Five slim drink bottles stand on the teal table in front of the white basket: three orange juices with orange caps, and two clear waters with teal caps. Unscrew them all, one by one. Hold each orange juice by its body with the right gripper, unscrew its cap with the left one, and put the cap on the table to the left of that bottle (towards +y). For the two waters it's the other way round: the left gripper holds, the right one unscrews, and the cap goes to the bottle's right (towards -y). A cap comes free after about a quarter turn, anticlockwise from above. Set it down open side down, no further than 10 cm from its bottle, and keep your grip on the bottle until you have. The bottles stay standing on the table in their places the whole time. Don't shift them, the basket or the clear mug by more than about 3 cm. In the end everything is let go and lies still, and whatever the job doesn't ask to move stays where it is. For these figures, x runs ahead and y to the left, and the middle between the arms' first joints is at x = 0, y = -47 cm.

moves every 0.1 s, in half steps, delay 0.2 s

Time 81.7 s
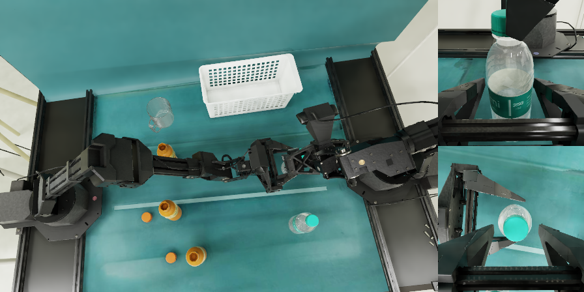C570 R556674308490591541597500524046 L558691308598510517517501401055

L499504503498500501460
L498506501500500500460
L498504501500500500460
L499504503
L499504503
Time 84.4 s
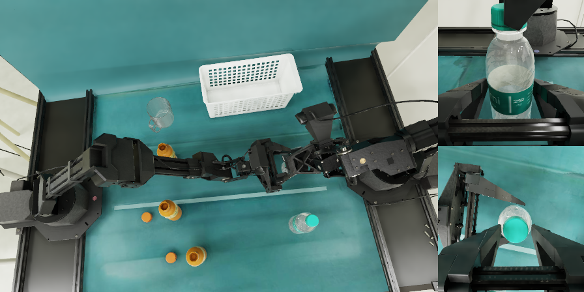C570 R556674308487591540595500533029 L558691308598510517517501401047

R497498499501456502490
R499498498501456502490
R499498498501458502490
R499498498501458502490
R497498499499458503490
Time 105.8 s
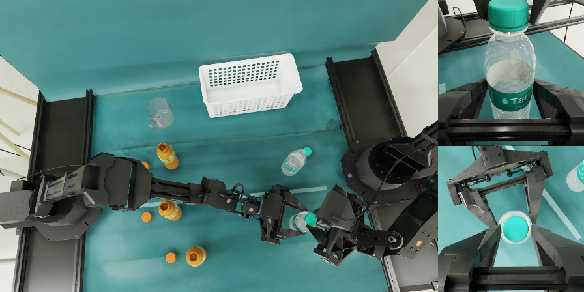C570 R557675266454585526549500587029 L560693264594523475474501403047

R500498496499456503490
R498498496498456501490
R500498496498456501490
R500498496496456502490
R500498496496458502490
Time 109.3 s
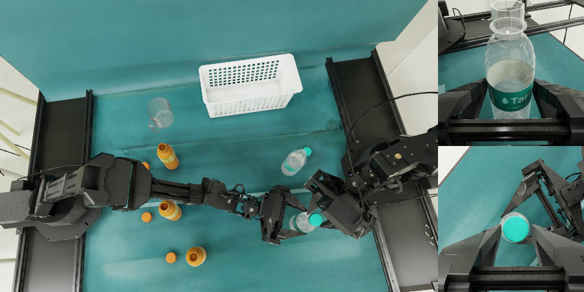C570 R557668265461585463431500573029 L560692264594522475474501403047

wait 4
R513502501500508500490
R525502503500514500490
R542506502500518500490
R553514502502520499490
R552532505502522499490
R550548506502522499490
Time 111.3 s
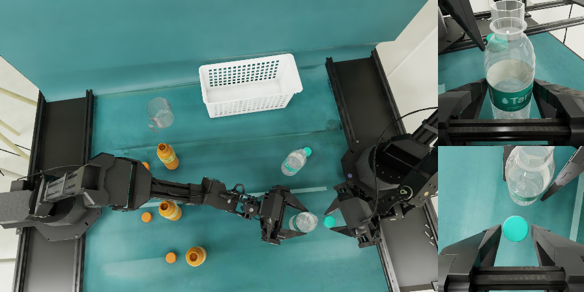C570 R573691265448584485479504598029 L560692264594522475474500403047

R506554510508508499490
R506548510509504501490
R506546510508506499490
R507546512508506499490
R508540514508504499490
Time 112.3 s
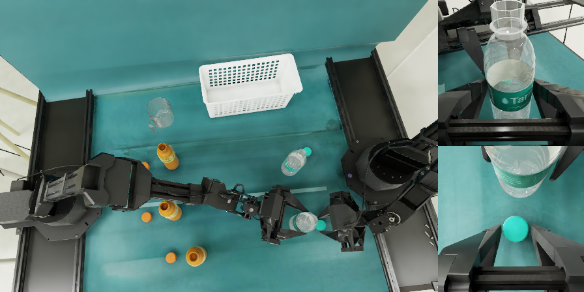C570 R573708264446584495496504600029 L560692264594522475474500403047

R508524519506496500490
R507520517508496499490
R508514519508498499490
R507510517506498500490
R507508517
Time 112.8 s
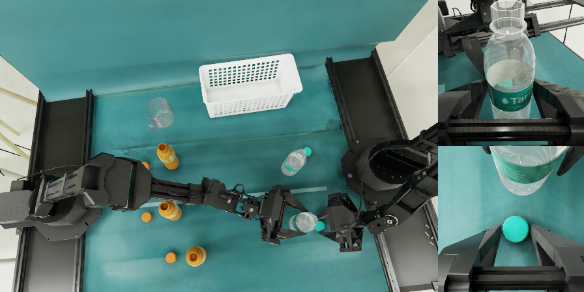C570 R573711264446584495495503600029 L560692264594522475474500403047

R507508517
R506508519506500500490
R503506514504500500518
R505506511504500498518
R503506507502500499515
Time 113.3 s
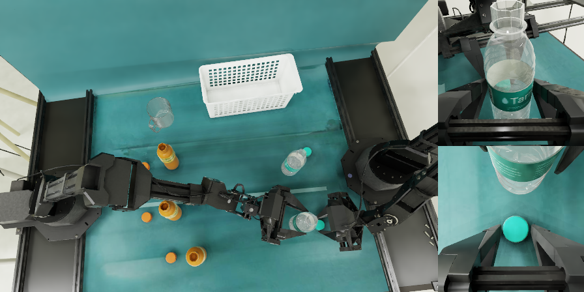C570 R573711265446584495495503600030 L560692264594522475474500403047

R503504507
R503504507
R504504509
R504504509
R503504507 L500498500500500500514
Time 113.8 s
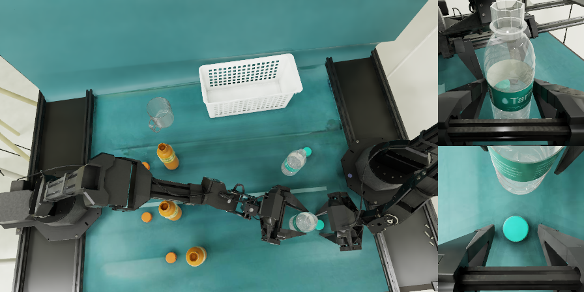C570 R573711265446584495494502600044 L560692264594522475474500403047

R503504507 L500502500500500500510
R503504507 L500500500500500500508
R503504507
R503504507
R503504507
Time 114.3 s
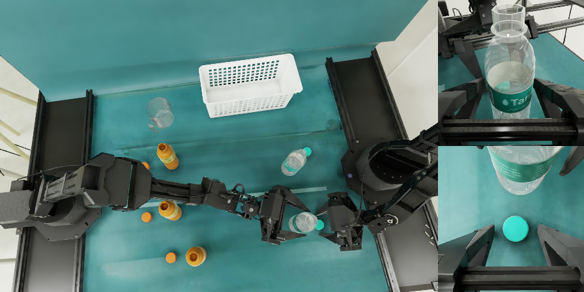C570 R573711265446584495494502600044 L560692264594522475474500403055

R503504507
R503504507
R503504507
R503504507
R503504507
R503504507
R503504507
R503504507
R503504507
R503504507
R503504507
R503504507
R503504507
R503504507
R505498507 L493498503
R505492507 L485494506
R509480505 L469492513
R509468501 L458490519
R509450496 L447482524
R509438494 L442476528
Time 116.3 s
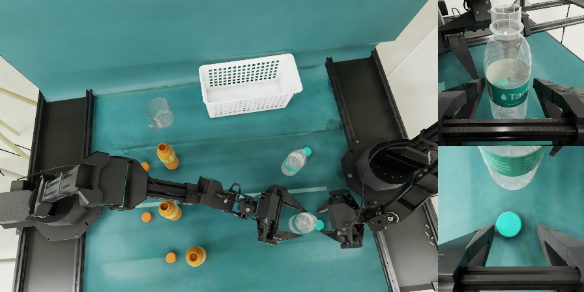C570 R575709267447585497495500600045 L556691264594522474473500404055

R505452491 L460482523
R501442487494502502500 L470472521
R498428484 L469460519
R500420485494500502500 L471450518
R505424485494500502500 L474452517
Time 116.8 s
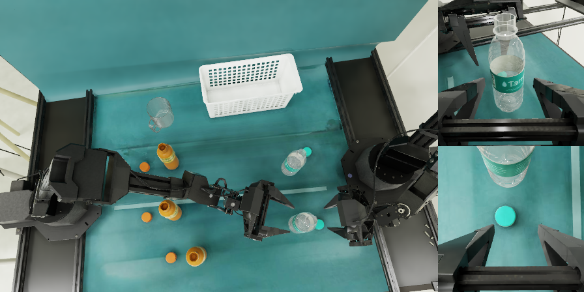C570 R577701269447585499495498600045 L547685266594522474473501404055

R503448486 L483478516
R498468486494498502500 L491498515
R496480484494498502500 L495512513
R493482483494498502500 L497512514
R494484485494498502500 L499512513
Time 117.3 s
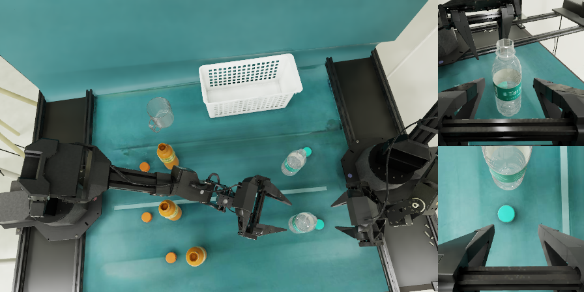C570 R578692269448585499496499600045 L544676267594521474473501404055

R494484485494498502500 L497514514
R495488489 L497510510
R497492493 L499508507
R498496496 L501506502
L500506500
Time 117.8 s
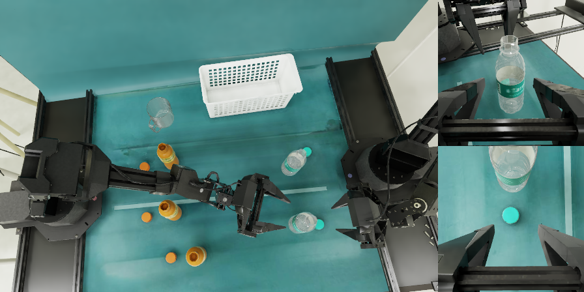C570 R577690267447585497495501600045 L543676269594522475474501403055

L499506498
L499506498
L499506498
L499506498
L499504498
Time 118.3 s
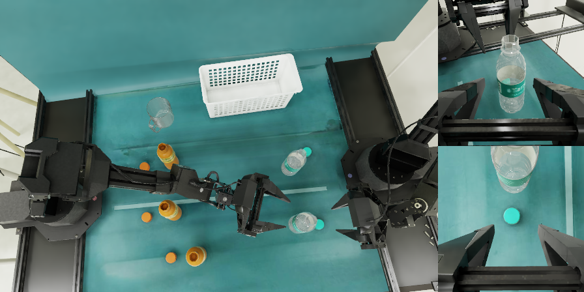C570 R577689267447585497495501600045 L543676269594522475474501403055

hold
L499504498
hold
hold
hold
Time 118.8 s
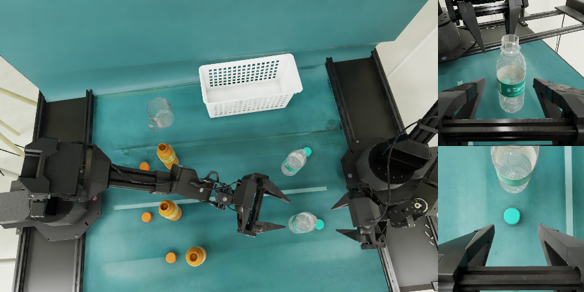C570 R577689267447585497495501600045 L543677269594522475474501403055

hold
hold
hold
hold
hold
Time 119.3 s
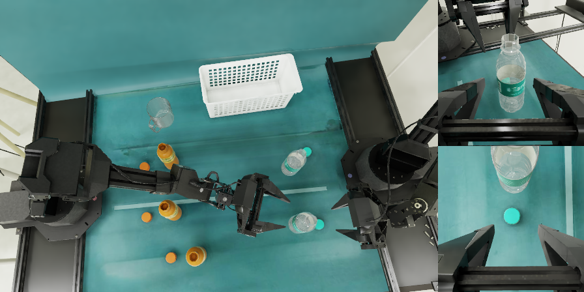C570 R577689267447585497495501600045 L543677269594522475474501403055

done
